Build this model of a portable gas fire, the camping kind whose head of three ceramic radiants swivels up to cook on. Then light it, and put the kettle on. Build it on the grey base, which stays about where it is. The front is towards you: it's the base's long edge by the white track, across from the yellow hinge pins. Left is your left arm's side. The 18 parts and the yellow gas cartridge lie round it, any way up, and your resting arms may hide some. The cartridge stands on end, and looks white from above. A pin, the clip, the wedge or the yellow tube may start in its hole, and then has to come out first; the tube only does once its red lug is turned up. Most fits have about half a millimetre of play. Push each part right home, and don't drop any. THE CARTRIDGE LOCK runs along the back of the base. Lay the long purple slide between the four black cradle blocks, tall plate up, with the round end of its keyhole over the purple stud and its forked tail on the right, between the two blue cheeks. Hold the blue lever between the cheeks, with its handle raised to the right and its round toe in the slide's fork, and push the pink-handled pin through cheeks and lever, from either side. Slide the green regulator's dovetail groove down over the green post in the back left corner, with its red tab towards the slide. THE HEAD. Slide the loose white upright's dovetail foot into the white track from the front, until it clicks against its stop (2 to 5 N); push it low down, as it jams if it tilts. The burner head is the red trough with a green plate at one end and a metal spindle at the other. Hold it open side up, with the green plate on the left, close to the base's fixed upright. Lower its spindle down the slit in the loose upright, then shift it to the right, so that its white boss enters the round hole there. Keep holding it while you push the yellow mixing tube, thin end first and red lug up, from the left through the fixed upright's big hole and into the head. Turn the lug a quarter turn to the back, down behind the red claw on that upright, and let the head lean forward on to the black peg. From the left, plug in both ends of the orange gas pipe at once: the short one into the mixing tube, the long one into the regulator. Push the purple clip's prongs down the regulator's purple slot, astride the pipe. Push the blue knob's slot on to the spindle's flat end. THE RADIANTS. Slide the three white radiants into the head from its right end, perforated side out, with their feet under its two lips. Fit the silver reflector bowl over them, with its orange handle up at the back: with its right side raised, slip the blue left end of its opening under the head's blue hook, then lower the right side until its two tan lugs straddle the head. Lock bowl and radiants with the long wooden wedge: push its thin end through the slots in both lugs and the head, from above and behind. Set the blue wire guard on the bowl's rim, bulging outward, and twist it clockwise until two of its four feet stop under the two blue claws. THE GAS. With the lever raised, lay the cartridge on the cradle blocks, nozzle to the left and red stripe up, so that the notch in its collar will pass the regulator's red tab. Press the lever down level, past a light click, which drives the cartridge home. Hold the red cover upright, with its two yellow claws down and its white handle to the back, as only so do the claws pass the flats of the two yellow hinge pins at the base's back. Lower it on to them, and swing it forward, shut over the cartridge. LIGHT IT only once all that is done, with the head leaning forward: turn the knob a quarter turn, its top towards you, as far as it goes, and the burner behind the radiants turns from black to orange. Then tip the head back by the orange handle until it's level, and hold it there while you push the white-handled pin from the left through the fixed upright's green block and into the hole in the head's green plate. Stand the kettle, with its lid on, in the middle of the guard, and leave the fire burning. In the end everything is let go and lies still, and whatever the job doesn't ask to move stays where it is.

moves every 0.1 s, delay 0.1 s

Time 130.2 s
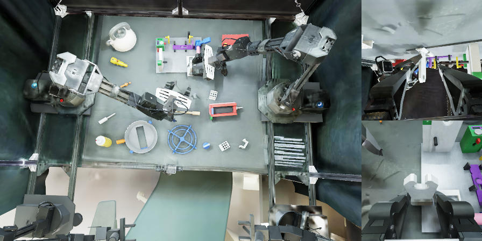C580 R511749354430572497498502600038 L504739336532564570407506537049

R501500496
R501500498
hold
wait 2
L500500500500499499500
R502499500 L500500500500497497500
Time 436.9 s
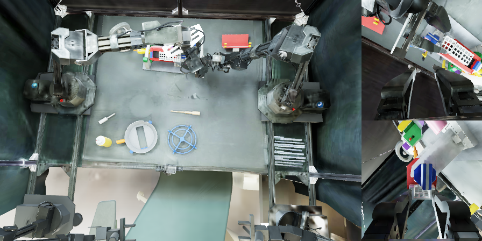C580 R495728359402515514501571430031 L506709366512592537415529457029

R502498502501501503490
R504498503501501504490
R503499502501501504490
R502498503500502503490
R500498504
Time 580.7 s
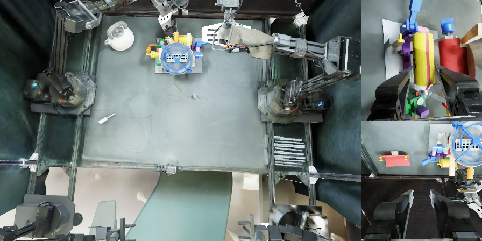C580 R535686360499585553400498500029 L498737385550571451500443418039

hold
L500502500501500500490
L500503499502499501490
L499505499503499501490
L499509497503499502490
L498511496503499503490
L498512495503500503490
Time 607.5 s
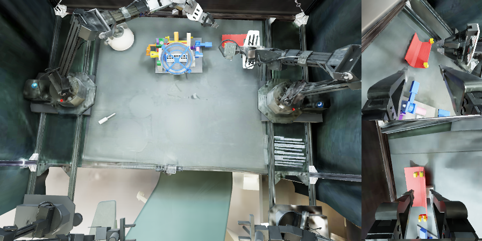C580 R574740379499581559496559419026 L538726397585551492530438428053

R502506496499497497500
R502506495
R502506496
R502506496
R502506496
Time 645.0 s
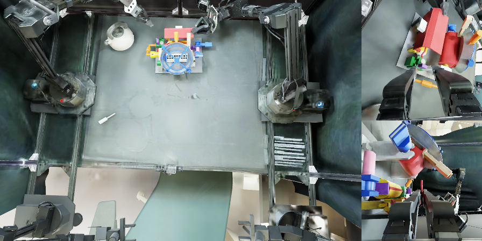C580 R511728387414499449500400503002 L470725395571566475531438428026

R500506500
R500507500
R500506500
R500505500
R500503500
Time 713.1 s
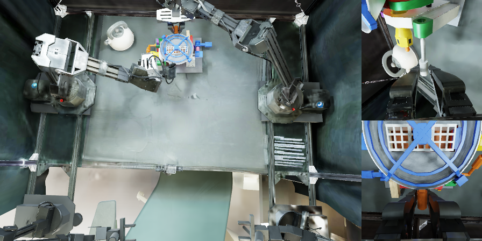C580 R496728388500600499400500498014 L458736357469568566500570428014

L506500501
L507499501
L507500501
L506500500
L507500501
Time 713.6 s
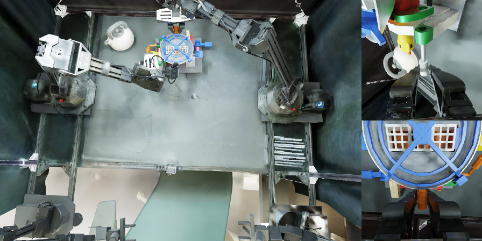C580 R496728388500600499400500498014 L460736357469568566500570428014

L508501502
L508501501
L508500501
L508500501
L507501501
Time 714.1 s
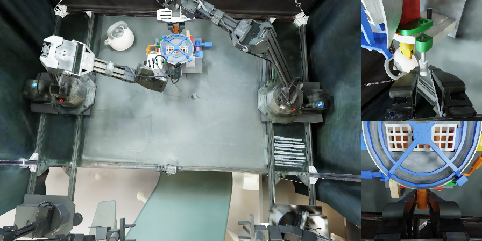C580 R496728388500600499400500498014 L464736357469568566500570428014

L507501501
L508500502
L507501502
L507501501
L507501502
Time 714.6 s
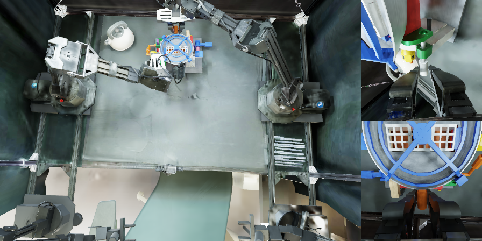C580 R496728388500600499400500498014 L467736357469568566500570429014

L507501501
L506501502
L506500502
L504501501
L503501501
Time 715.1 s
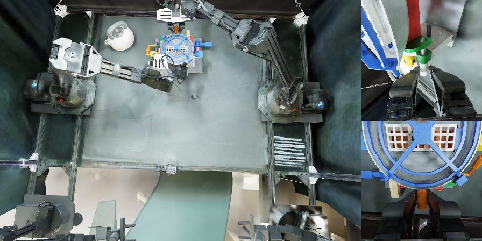C580 R496728388500600499400500498014 L469736357469568567500570429014

L502500501
L502501501
L502501501
L501501501
L500500500
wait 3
L500500500500500500516
L500500500500500500516
L500500500500500500512
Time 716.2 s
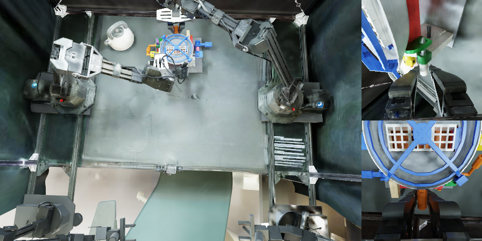C580 R496728388500600499400500498014 L470736357469568566500570429021

hold
hold
hold
hold
hold
hold
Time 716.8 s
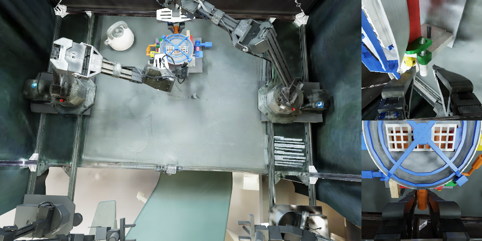C580 R496728388500600499400500498014 L470736358469568566500570429028

hold
hold
R500500500500500500515
R500500500500500500515
R500500500500500500512
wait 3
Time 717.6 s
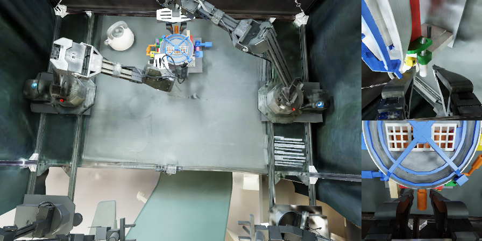C580 R496728388500600499400500498027 L470736358469568566500570429028

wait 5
L502497498
L503495495
L505489491499500498500
L506485488498499497500
L502481491496497493514
L498477497494495489514
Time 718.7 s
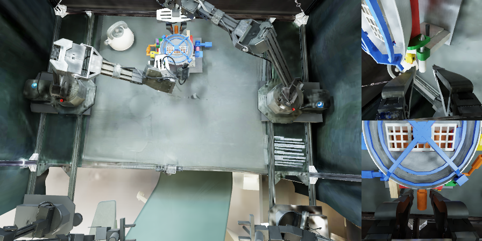C580 R496728388500600499400500498027 L470733355468569565501569428030

L488477509491493484508
L478481521490491482500
L470487529490490484500
L467491531491491486500
L471495525493494489500
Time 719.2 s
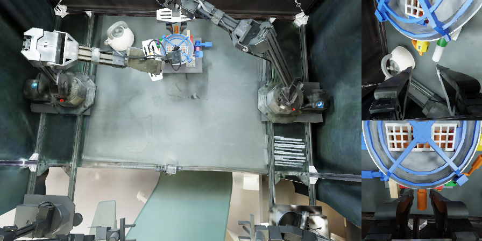C580 R496728388500600499400500498027 L464725360479583552522556420041

L472497525494495490500
L471498526493495490500
L471498526494495491500
R500498500 L470499527494494490500
R500495500 L470501526493494490500
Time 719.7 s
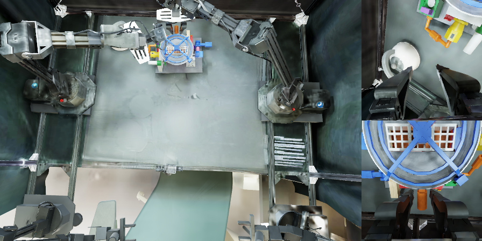C580 R496728388500600499400500498027 L453723372488590542536543417041

R500494501 L471501525493495491500
R498486500501499501500 L470502526493494490500
R498481500501498501500 L470502526493494489500
R497479499501498501500 L473502525493494490500
R493475493504494503500 L473503525492493488500
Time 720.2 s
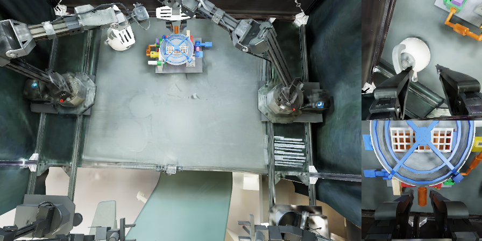C580 R496724388500600499400500497027 L441722384499595532548528417041

R490472487506490504500 L472504525490492486500
R491477489505492503500 L479503519493493489500
R487480481506491504500 L485503514494493490500
R484482477507490504500 L491504507493495490500
R484483476507490504500 L492504507494495491500
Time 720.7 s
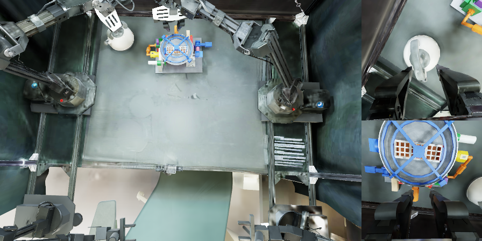C580 R492715382496600505401497486027 L432722393512597522558511419041

R483490470506489503500 L493503506495495493500
R482494469506490503500 L497503502496497495500
R481495469506491504500 L499503501497498495500
R480497467506490503500 L499503501498498497500
R480499466506491503500 L499503500
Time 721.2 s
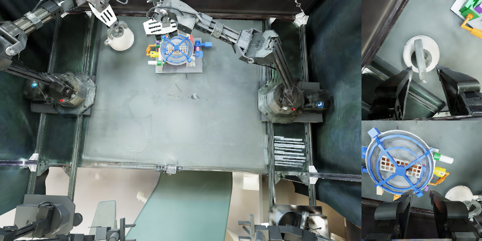C580 R484711369489599513405493470027 L430722395519597517562501422041

R480501466506491503500 L500503500
R479501465506490504500 L500503500
R479502465506490503500 L500503500
R480501467506491503500 L499503500
R481504470506491503500 L499502499
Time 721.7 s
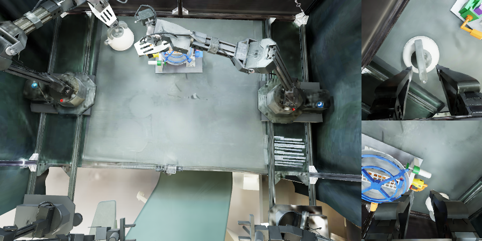C580 R475711353482597519411492456027 L430723395520597517563500422041

R482505474506491504500 L499502500
R484506480505492503500
R488507484505493502500
R492507491503496501500
R493508493503496500500
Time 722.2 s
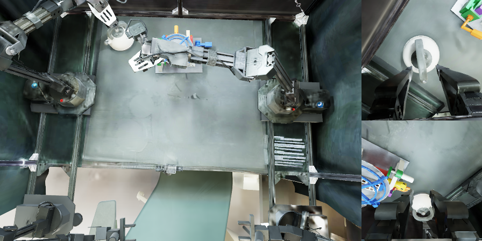C580 R468710343474594523417490445027 L430723395520597516563500422041

R494509494504495500500
R494509494504495500500
R494509492503495500500
R495507493503495501500
R495507494503496501500
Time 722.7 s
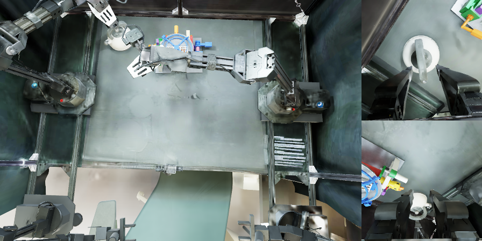C580 R465711340471592525421491439027 L430723395520597516563500422041

R496504495503496501500
R497501496504495501500
R498501498503496501500
R498499499
hold
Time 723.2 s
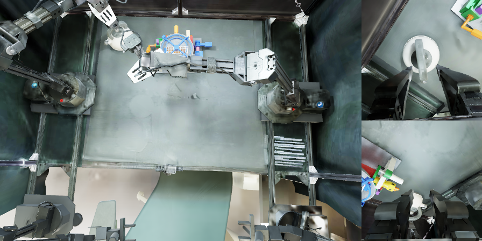C580 R464713338468591526424493435027 L430723395520597516563500422041

hold
hold
L500502500500499500500
L499504501500497500500
L499509501500495500500
L499514502500493500500
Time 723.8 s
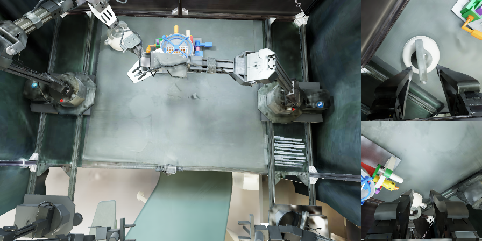C580 R464713338468591527425493434027 L430724395520597516564500423041

L500515502500494500500
L500514502500496501500
L500511501
L501509500500498500500
L502509500500499500493
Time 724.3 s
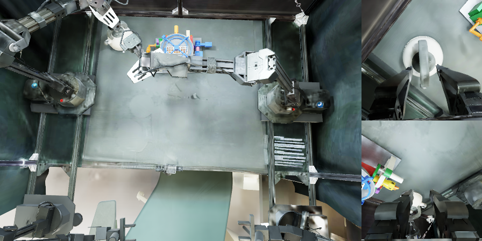C580 R464713338468591527425493434027 L429729397518597518569500428041

L503508501500499500493
L502508500
L502506499
L502505499
L502503499
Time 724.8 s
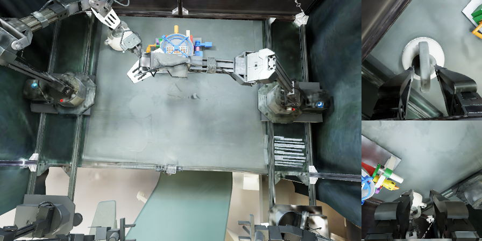C580 R464713338468591527425493434027 L430732397518597518570500429035

L502501499
L501501498
L501501498
hold
hold
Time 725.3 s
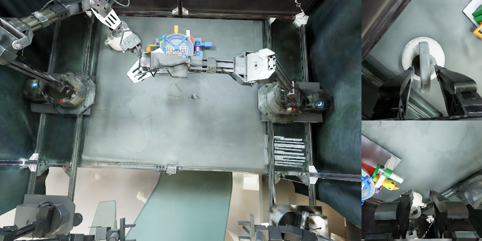C580 R464713338468591527425493434027 L430733397518597518571500429035

hold
hold
L500499500500500500466
L500499500500500500466
L501499500500500500480
L501499500500500500484
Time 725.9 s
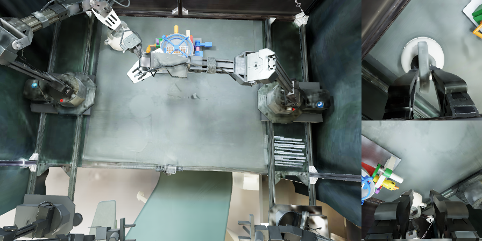C580 R464713338468591527425493434027 L430733397518597518570500429017

L500499501500500500484
L500500501500500500484
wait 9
L500495500
L501490500501501500490
L504476498501503500490
L508462498501505499490
L515449495502506499490
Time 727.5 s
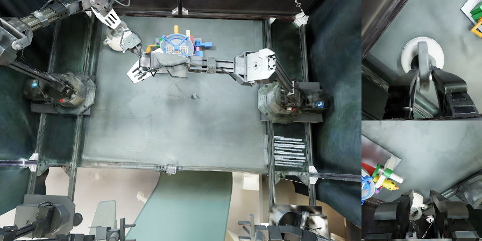C580 R464713338468591527425493434027 L430730396517597516569500428017

L519443493502507498490
L525444490502508498490
L526446489502507498490
L529452487502506499490
L531455486502506498490
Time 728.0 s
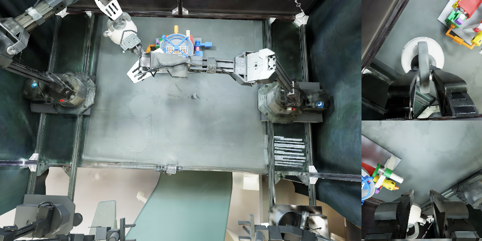C580 R464713338468591527425493434027 L439709392519597514561500421017

L533460485502506499490
L534463484502505499490
L537467483501505499490
L538468483501506499490
L537472484501506499490
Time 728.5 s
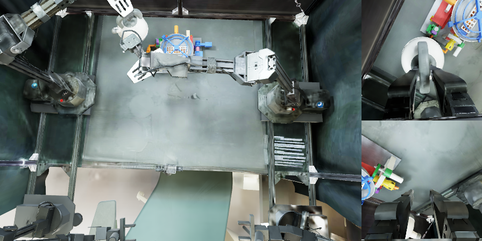C580 R464713338468591527425493434027 L455694385521597513554500416017

L536475484501505499490
L530480487501504499490
L530481487501504499490
L532481487502505499490
L531482487502504499490
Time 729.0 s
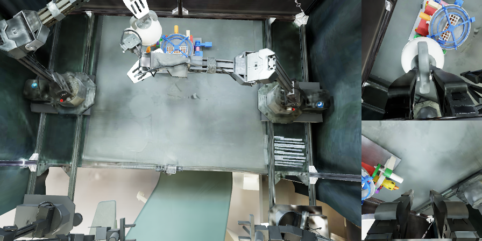C580 R464713338468591527425493434027 L468687378521597512548500412017

L533483484501505498490
L534485485501506498490
L529486487501505498490
L530491486501506498490
L530494487501506498490
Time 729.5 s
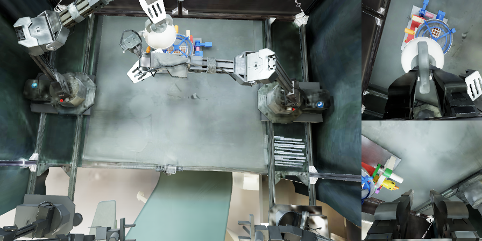C580 R464713338468591527425493434027 L484683371522597510539501408017

L526495490501505498490
L521498491501505498490
L517500494501505498490
L514500495501505498490
L511498496501504498490
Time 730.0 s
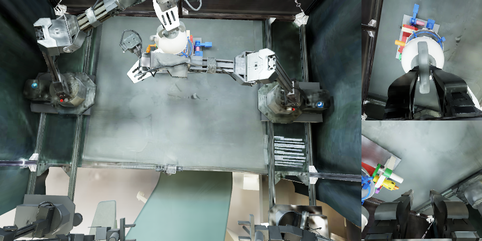C580 R464713338468591527425493434027 L494685367522597509533501406017

L507495498501503498490
L504496497501502497490
L503497498501502497490
L502499498501502498490
L501500498
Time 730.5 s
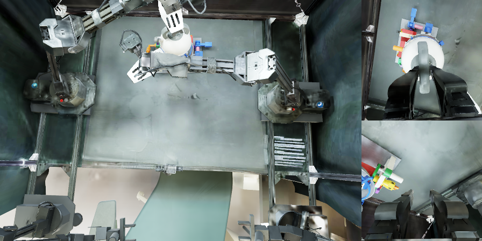C580 R464713338468591527425493434027 L497688367523597508529501404017

L500499498
L499499498
L498499498
L498498498
L497496498
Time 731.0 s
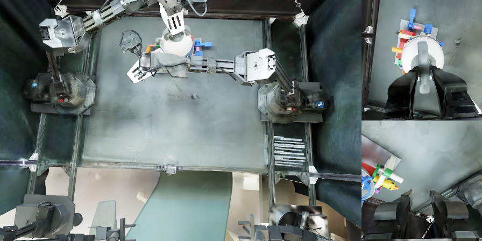C580 R464713338468591527425493434027 L498690367523597508529501404017

L497494498
L497493498
L497493498
L497492498
L497491498
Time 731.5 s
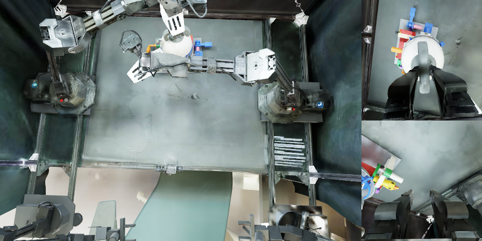C580 R464713338468591527425493434027 L498691367523597508529501404017

L498492499
L499494499
L499497500
hold
hold
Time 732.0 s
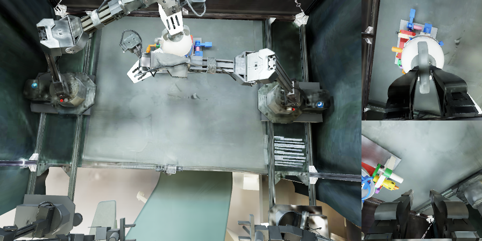C580 R464713338468591527425493434027 L498689366524597509528501404017

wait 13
L500501499
L500502499
L500506500
L500508500500500499490
L500507500
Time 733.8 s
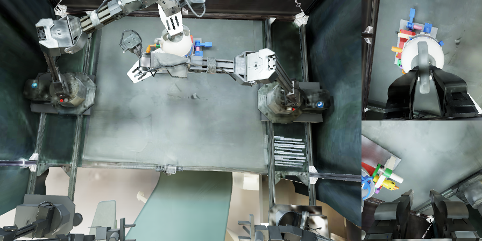C580 R464713338468591527425493434027 L497690366524597509528501404017

L500507501
L500507500
L500507500499499499490
L500506500
L500508500
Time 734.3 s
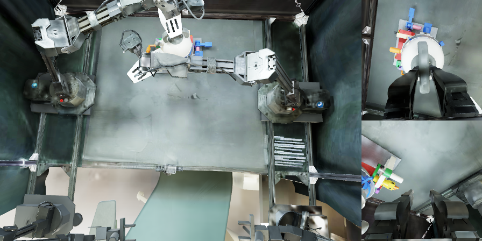C580 R464713338468591527425493434027 L497693366525596508528501404017

L500507501
L500507501
L500505501
L501505502
L501505502
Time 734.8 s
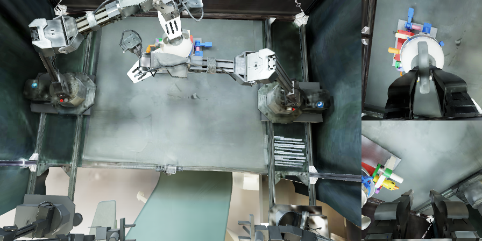C580 R464713338468591527425493434027 L497695366526596508528500404017

L501505502
L500505502
L501505502
L500505501
L500504501
L500500500500500500490
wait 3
L500500500500500500516
L500500500500500500516
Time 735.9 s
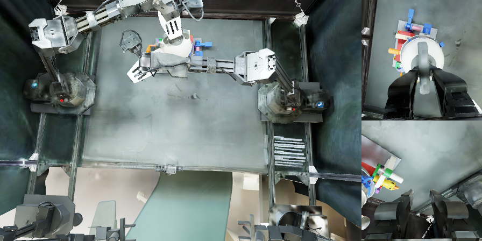C580 R464713338468591527425493434027 L498695366527596508528500404018

L500500500500500500513
hold
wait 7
L499496500
L498492499
L496484498
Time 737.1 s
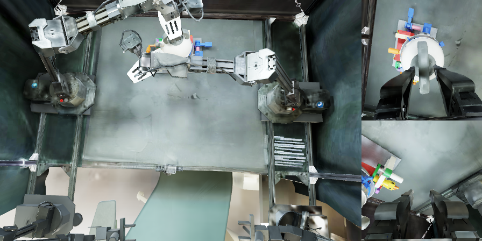C580 R464713338468591527425493434027 L497695366526596508528500404031

L495474498500499499500
L494471498497497498500
L493470498495494497500
L493476499491491495500
L493481500489488495500
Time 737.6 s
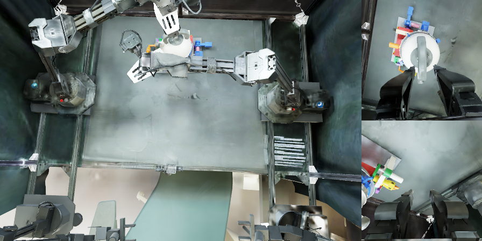C580 R464713338468591527425493434027 L495687364526596505533496406031

L491484501487487494500
L490485500487487494500
L487488500486486494500
L485494500486486495500
L484497500486487495500
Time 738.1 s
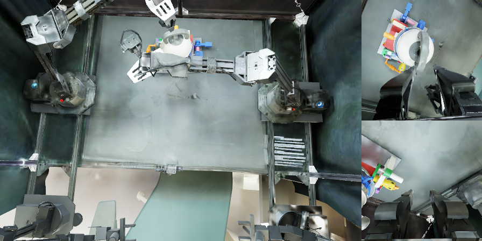C580 R464713338468591527425493434027 L491683365532594493549477416031

L483498500486487495500
L482500499485486495500
L481501500485486494500
L481503500486486495500
L481504500486486495500
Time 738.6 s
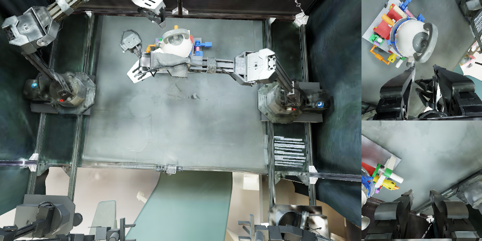C580 R464713338468591527425493434027 L483683366542588480565455438031

L481505500485487495500
L481505500485487495500
L481506501485486495500
L483506500485486495500
L484506500485486495500
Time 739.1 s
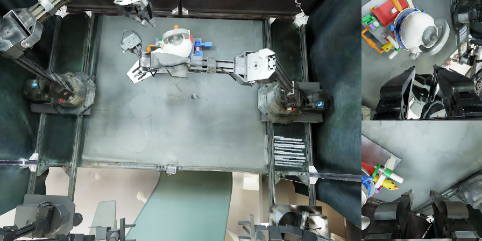C580 R464713338468591527425493434027 L475685367553580472572440465031

L486506500486487495500
L491504499490492497500
L493504499490492497500
L494504499490492497500
L494504500490492497500
